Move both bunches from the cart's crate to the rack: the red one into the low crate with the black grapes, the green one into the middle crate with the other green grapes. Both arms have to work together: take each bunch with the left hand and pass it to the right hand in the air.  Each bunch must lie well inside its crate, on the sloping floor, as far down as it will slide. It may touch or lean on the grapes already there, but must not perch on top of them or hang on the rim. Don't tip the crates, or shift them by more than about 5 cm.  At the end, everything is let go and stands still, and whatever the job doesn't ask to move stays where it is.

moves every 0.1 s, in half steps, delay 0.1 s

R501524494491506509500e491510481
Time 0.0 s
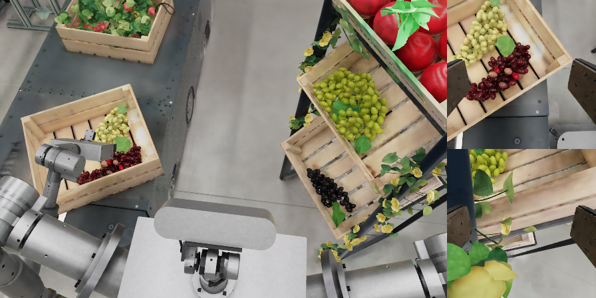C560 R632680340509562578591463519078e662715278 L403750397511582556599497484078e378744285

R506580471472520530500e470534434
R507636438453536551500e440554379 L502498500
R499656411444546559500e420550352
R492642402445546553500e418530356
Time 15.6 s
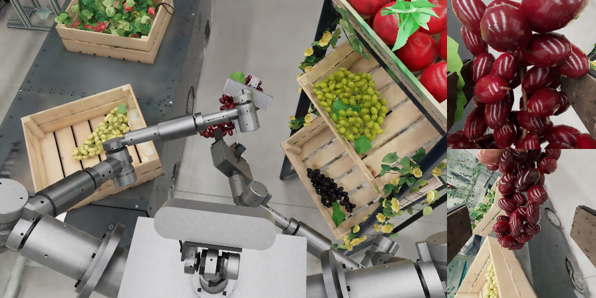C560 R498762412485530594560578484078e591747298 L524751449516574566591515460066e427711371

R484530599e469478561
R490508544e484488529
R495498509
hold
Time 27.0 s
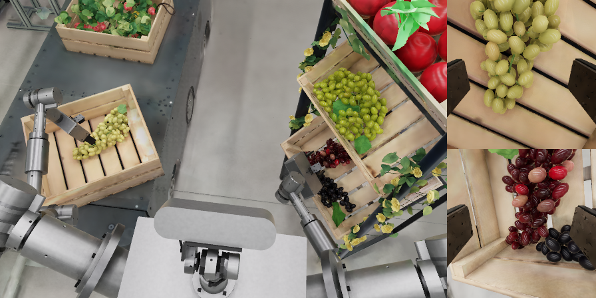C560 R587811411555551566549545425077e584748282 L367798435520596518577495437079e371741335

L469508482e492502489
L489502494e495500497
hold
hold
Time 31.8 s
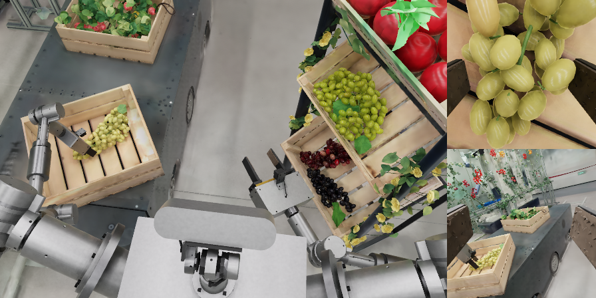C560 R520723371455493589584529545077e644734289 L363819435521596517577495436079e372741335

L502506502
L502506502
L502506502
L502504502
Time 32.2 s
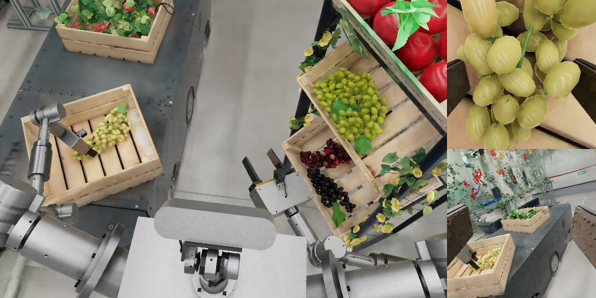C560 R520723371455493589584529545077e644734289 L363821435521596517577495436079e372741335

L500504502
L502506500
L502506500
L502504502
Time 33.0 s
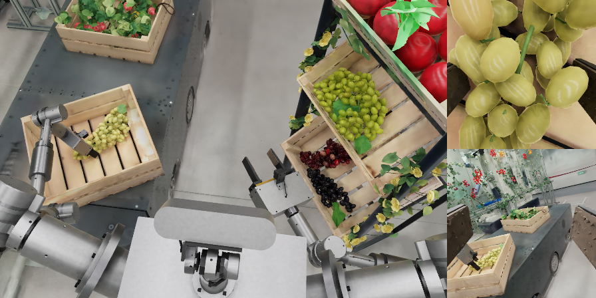C560 R520723371455493589584529545077e644734289 L364823436521596517577495436079e372741335

L502504502
hold
hold
hold
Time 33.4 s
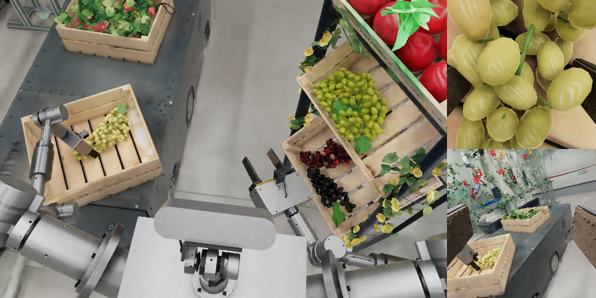C560 R520723371455493589584529545077e644734289 L364824436521596517577495436079e372741336

hold
L500500500500502500460
L500500500500502500460
L500500500500500500460
L500500500500500500460
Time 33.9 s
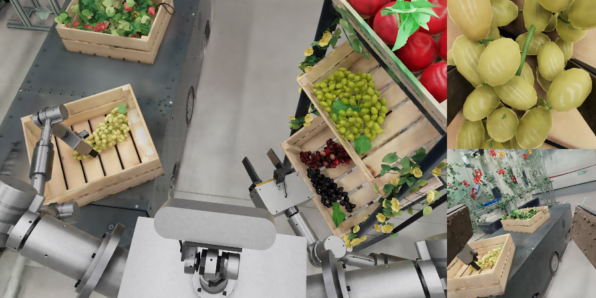C560 R520723371455493589584529545077e644734289 L364824436521596517576495436070e372741336

L500500500500500500460
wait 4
L498486500e498500498
L492444503e494498499
L488398504502498498490e488496500
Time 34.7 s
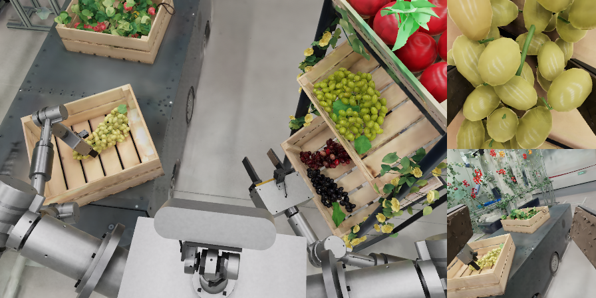C560 R520723371455493589584529545077e644734289 L364821435521596516576494435070e372741336

L484358500e482494503
L484340484e478492503
L485344468e477490505
L486356462500502500490e479490505
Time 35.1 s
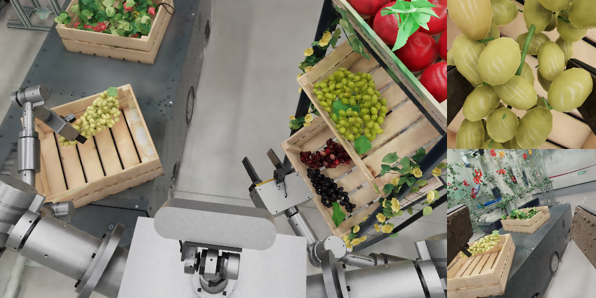C560 R520723371455493589584529545077e644734289 L362791434522596518577494436070e369740336

L490390461498502502490e482492505
L494434475e488494502
L499474490e496498501
L500494498
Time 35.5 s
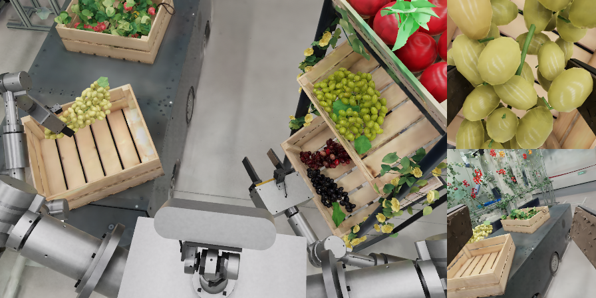C560 R520723371455493589584529545077e644734289 L360771428522596517576494435070e366738337

hold
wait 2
L505494507504504501490e500500502
L520478529511514506490e499496508
L545456556522530511490e499490520
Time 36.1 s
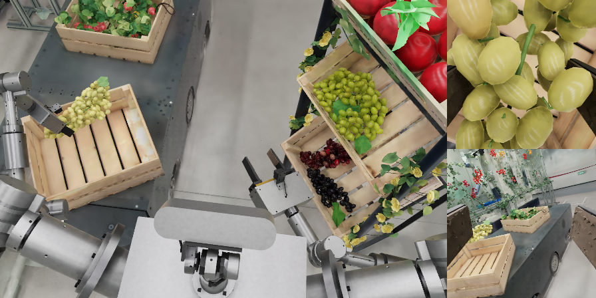C560 R520723371455493589584529545077e644734289 L361770429521596518575496433070e366738337

L572432580533544515490e501486532
L601410596539556520490e500480540
L632390602546568526490e501474548
L659378592553574529490e503472550
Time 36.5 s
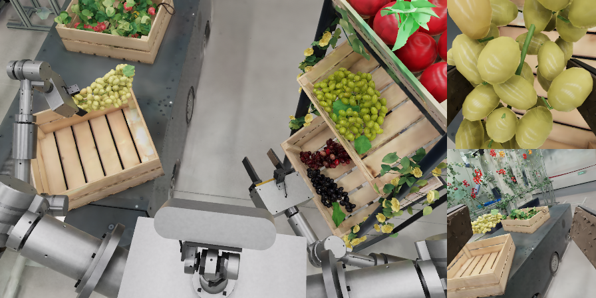C560 R520723371455493589584529545077e644734289 L378755446518592535544524414070e366734344

L693366577557582530490e506468554
L720364551560590534490e508464557
L739366517562592535490e510460557
L750378482564592537490e510458557
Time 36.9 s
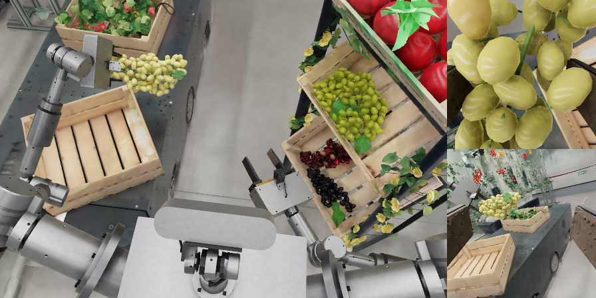C560 R520723371455493589584529545077e644734289 L421727460528577558478563426070e367728355

L752396443562594537490e512456555
L741418408560592536490e514456553
L723442380557588532490e515456546
L696468360553582529490e514458542
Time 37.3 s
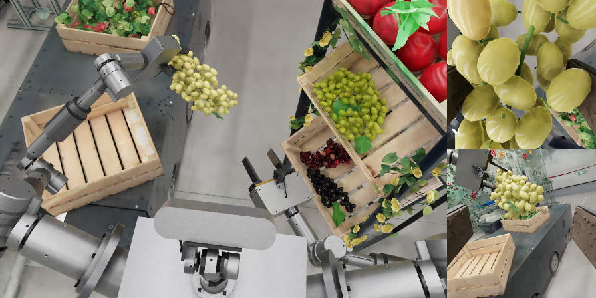C560 R520723371455493589584529545077e644734289 L473708446552560561428569494070e370719366

L661490355546572526490e515462536
L632502355540566522490e515464532
L604512368533558517490e514470526
L573520390526546514490e509476519
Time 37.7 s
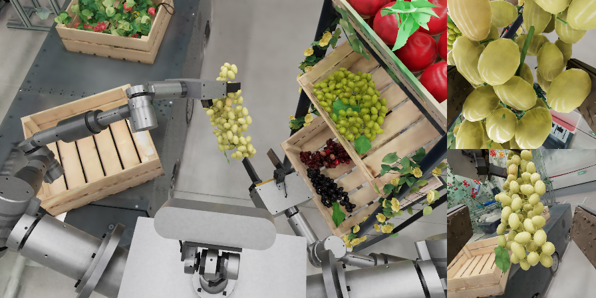C560 R520723371455493589584529545077e644734289 L506707415571553545430548554070e372711373

L549516418520532509490e506482515
L525510452511518504490e503490510
L508502483504506501490e501496504
hold
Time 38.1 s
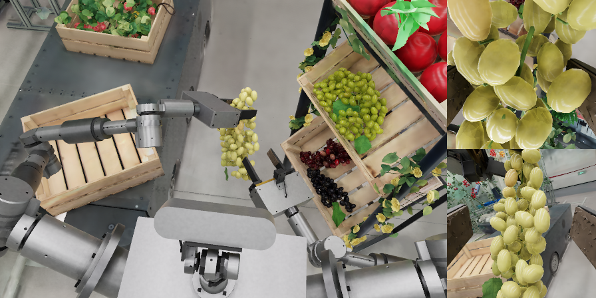C560 R520723371455493589584529545077e644734289 L515710401577553536441536572070e374708376

hold
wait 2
R487500524501500496500e487504524
R459496579503500490500e460508575
R436484615503498490500e440504612
